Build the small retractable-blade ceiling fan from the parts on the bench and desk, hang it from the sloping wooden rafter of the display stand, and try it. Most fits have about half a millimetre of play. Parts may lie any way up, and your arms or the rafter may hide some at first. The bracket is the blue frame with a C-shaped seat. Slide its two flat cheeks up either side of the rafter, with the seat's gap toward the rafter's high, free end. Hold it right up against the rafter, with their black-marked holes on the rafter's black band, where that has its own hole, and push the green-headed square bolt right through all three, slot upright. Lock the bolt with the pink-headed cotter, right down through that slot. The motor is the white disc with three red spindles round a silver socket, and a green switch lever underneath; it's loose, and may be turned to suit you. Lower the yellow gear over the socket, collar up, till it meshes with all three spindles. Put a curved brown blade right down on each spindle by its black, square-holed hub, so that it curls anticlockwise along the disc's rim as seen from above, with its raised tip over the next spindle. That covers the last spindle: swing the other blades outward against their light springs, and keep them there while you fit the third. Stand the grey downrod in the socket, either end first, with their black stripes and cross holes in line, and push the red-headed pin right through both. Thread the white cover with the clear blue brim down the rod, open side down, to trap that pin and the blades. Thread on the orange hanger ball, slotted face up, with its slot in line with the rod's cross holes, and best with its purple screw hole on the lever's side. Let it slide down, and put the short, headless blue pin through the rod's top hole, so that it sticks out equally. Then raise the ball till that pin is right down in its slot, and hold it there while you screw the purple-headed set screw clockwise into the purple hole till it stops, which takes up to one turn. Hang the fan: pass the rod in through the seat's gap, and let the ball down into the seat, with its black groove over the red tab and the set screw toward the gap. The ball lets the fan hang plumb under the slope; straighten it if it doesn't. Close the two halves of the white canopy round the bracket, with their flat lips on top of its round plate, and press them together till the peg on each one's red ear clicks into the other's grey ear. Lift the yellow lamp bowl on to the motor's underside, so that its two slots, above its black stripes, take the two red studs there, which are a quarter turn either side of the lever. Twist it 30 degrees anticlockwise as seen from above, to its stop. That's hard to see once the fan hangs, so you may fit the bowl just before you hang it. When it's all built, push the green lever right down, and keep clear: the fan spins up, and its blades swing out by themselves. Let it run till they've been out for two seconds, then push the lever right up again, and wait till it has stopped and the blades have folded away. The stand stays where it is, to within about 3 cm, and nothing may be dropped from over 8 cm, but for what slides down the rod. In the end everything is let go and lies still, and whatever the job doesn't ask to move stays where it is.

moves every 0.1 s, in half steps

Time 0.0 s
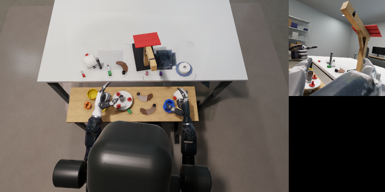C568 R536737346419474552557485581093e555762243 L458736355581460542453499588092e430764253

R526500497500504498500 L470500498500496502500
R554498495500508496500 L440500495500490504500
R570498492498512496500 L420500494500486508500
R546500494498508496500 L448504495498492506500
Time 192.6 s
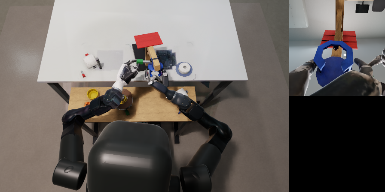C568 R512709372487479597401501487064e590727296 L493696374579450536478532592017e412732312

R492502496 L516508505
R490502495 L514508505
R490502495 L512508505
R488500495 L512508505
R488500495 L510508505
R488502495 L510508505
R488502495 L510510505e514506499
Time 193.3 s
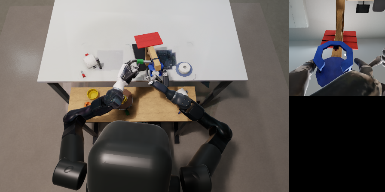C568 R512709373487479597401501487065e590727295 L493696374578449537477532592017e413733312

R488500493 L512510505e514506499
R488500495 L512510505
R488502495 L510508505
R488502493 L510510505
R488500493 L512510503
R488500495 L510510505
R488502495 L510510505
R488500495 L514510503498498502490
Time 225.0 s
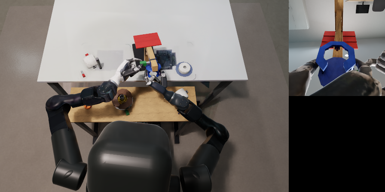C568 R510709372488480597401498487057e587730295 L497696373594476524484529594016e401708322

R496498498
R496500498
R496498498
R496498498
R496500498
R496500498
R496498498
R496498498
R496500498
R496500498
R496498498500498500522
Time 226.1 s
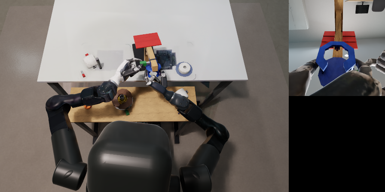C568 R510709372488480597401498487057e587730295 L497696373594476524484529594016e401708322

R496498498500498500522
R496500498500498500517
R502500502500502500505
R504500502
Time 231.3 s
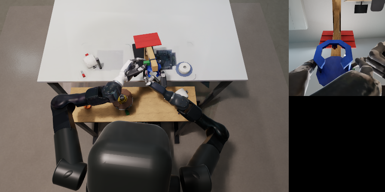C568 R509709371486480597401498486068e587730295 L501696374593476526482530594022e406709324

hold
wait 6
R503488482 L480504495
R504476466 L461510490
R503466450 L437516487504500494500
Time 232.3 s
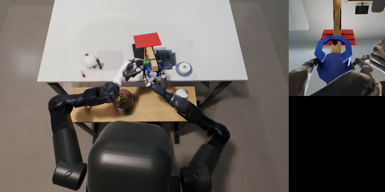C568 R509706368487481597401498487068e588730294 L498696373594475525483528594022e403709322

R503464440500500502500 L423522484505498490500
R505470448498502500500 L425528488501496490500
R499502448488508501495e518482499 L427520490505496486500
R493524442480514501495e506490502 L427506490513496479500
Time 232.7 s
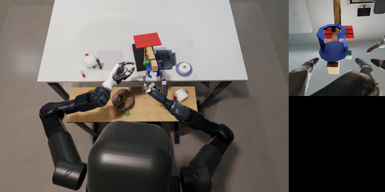C568 R509705357492487599400496492068e591728293 L485697370591464522485523596022e393714314

R487528445482510497500 L435506491509496479500
R485534473488508501491 L446502499507492484500
R482556497486510503491 L452488505511490483500e494548462
R480578505482512501500e476516507 L454476504513490481500e502552464
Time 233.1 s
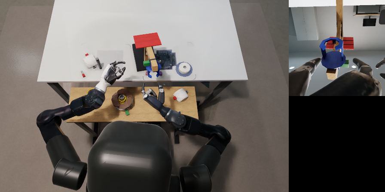C568 R507714353500498600400497500060e589731293 L475692369584451521484514598022e388720308

R486552503488508501500e493492516 L470496506503492488500
R489540513492504500492 L472498505504492492500
R491542526492508502492 L462482510511488489500
R490566531488510501500 L453472513515484487500e513542475
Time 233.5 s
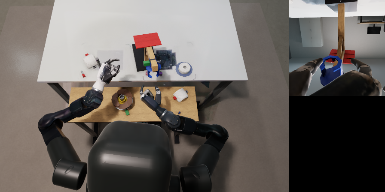C568 R506724356505505600400498505052e586732294 L469688370579444523478508597022e389725304

R487544517492504502500e487498513 L468488510508488492500e517544475
R489546519492504502492e489494515 L464506508504488492500
R492546532494506500492 L454512506508484496500
R494556542492508500500 L438506509510478495500e504538464
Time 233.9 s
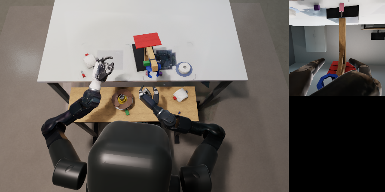C568 R505735361509511599400498510045e583733296 L461686371575439526468501595022e390731300

R489540525494502502500 L456508508504484498500e510538467
R489540525494504502491 L456528502500486498500
R490552533492504502491 L450540495502482502500
R488564541490506503500 L434544496504476504500
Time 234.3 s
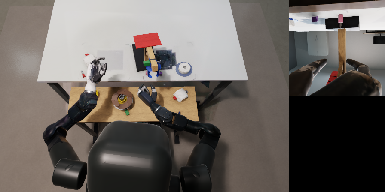C568 R503744368512515598401498513035e579736296 L453689371572438531458497591022e390736294

R491542526494504502500 L452534499500484502500e508540454
R489540527494504502495 L454542494498484504500e511544445
R490546539494504502495 L449552487498482504500
R493558548492506502500 L443566485496480506500
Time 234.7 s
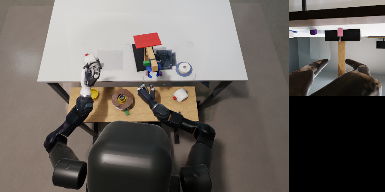C568 R503755374515520597401499516031e573738297 L444696369570440538448493585022e390742285

R492534530496504502500 L459546490496488504500e507530452
R492526534496502502500 L459546488496488506500e509532447
R491532549496502502500 L453554480496484506500
R495540562494506500500 L447568477492482508500
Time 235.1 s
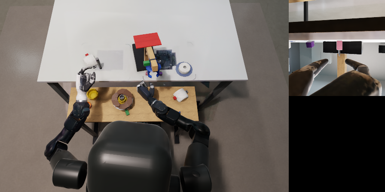C568 R503763382518524595402500518031e568739299 L436704367570444544441490580022e391746276

R492522538 L463548484494488504500
R492508536 L461546482494488506500e513524447
R498510546 L455550478495484510500e515526439
R507514558500504502500e455500516 L446566473490482509500
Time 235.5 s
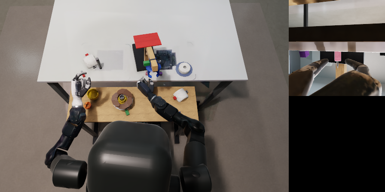C568 R503768390519525595402500519031e562739302 L428711363569449551434487574022e391749267

R502504538e466504508 L467552482490490505500
R491500513 L463546480490488507500
R488498501 L457548474491486511500e509512443
R496498500 L444556469489484513500e512514433
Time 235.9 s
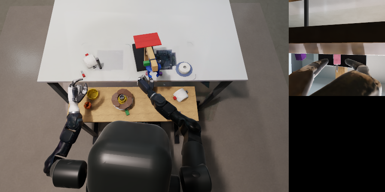C568 R503768393520526595402499521031e558739303 L421719359568456559430485570022e391751258

L463546478490488507500
R498496502 L461546478488488509500
L451546475487488513500
Re493510490 L440548473487486515500
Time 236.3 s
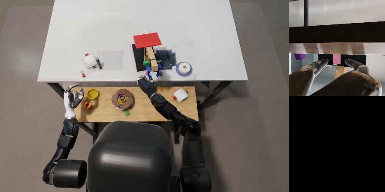C568 R503767394520525595402500520031e558739303 L414727355566464566426485566022e391751250

Re493512490 L455536478489488511500e506502460
R498506496 L461528484490490507500e510504465
R498510494 L463522486492492504500
L467522486492494506500
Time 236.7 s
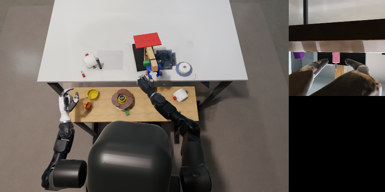C568 R503767394520525595402499521031e557740302 L407732353563471572423484562022e391751245

L471518488492494506500
L476516491494496504500e505502484
L478512493494496504500e509504485
L480512493496496502500
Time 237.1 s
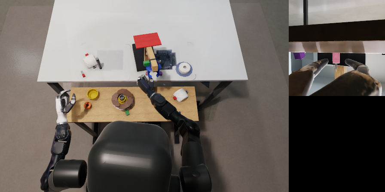C568 R503767394520525595402499521031e557740302 L403733351563476574422483560023e390750242

L484512493496496502500
Re496508492 L484512493
Re496508492 L484508493496496502500
R500502498 L488506495
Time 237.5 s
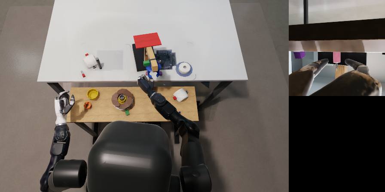C568 R503767394520525595402499521031e556741301 L401735351562478576421484559023e390750241

L492504496e508504496
L494502498e508504498
L496502498
hold
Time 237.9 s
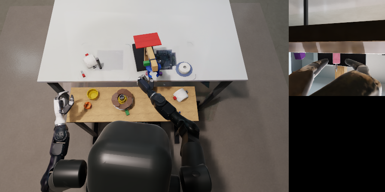C568 R503768394520525595402499521031e556741301 L400735351561479576421483559023e391750241

hold
hold
hold
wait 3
R500504508
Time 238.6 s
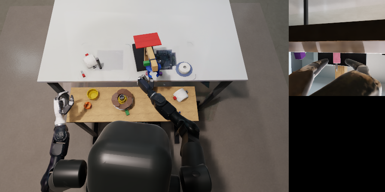C568 R503768394520525595402499520031e556741301 L400736350561479576421484559023e391750240

R501508514
R501502512
R499494514
R499494516
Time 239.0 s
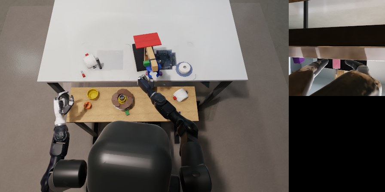C568 R503770395520526595402500520031e555741302 L400736350561479576421484559023e391750240

R501496520
R501496518
R501494518
R501494518
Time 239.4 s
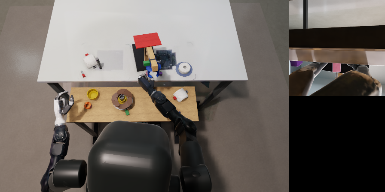C568 R504771398520526595402500520031e553740303 L400736350561479576421484559023e391750240

R501494514
R498492508
R498492504
R500492504
R500494504
R500494504
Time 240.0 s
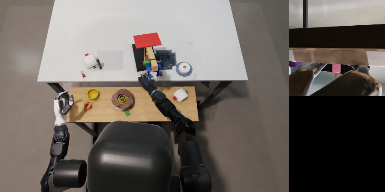C568 R504770399520526595402500520031e552739304 L400736350561479576421484559023e391750240

R500494504
R500496502
hold
hold
hold
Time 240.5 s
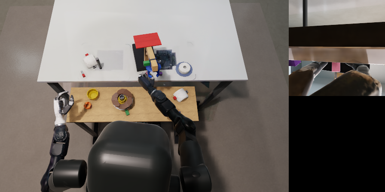C568 R504770399520525595402500520031e552739304 L400736350561479576421484559023e391750240

R500500500498500500472
R500500500500500500472
R502500500500500500491
R502502500500500500491
R502502500500500498491
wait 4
R500478500
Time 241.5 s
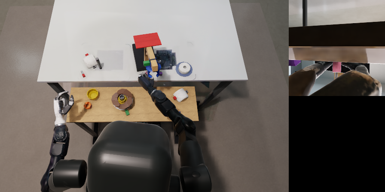C568 R503769399519526595402499520013e552739304 L400736350561479576421484559023e391750240

R500456500
R510448507493502514491
R531454518483508527491
R543460524482510529491
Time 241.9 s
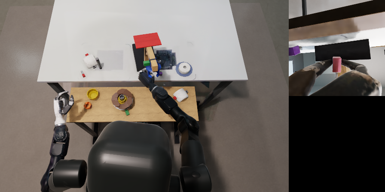C568 R505762401518536591403489524013e556737305 L400736350561479576421484559023e391750240

R543466524482508529491
R543472524482508529491
R543476526479508527491
R541480526479508527491
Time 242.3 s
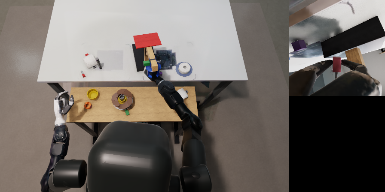C568 R513758405514553584409473532013e559734307 L400736350561479576421484559023e391750240

R541480526480508529491
R539482526478506529491
R539484524478506529491
R537484522479508527491
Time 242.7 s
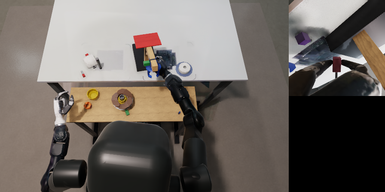C568 R520756409505568573418461542013e561730310 L400736350561479576421484559023e391750240

R533484520479508527491e519460525
R529486516477506527491e519456525
R539480520477506523491
R535478518477506527491
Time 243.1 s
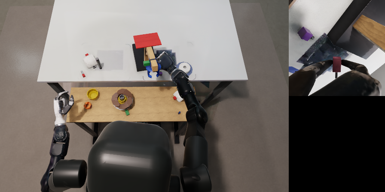C568 R525754411492580560429453553013e563724314 L400736350561479576421484559023e391750240

R525480515477506527491
R518480507475506527491
R514478503475506527491e515456519
R516474501477506525491
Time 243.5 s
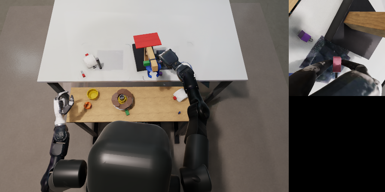C568 R526751411475585545442449564013e564717318 L400736350561479576421484559023e391750240

R522474501477506521491
R518468497477506523491
R518466497477506521491
R512460491477506523491
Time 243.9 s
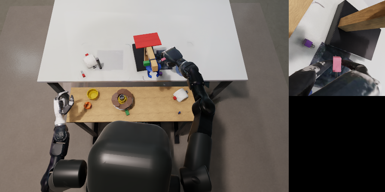C568 R528747410460586531455452575013e568710320 L400736350561479576421484559023e391750240

R507460488475504523491
R501454486475504527491
R499454486475504527491
R497452484477502527491
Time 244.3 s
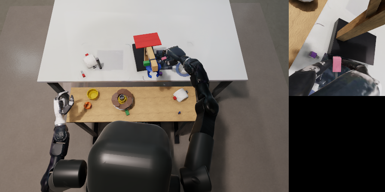C568 R527739406444582516465460585013e571708320 L400736350561479576421484559023e391750240

R499452484477502527491
R497448482475502527491
R495444480475504527491
R493438478475504527491
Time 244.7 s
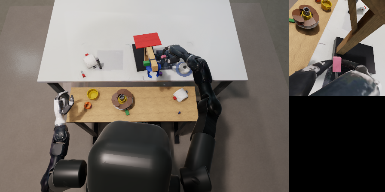C568 R525728402429570503474470592013e574706319 L400736350561479576421484559023e391750240

R493438476475502527491e526486493
R495440476475502525491
R497438476475504523491
R495430476477502527491
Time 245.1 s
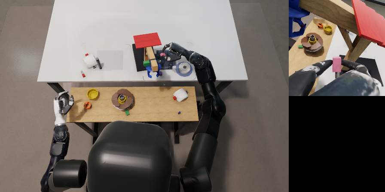C568 R523716397417555493481483597013e578704318 L400736350561479576421484559023e391750240

R493430474478502529491
R493434476475504527491
R491434474475502527491
R493436474475502527491
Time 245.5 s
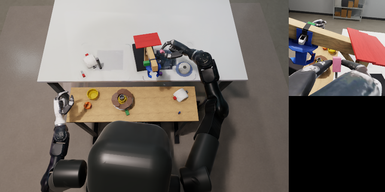C568 R520703393407535488486498599013e580703317 L400736350561479576421484559023e391750240

R491436474478502529491
R491440474478502529491
R491444474478502529491e553438483
R507472490486506509491
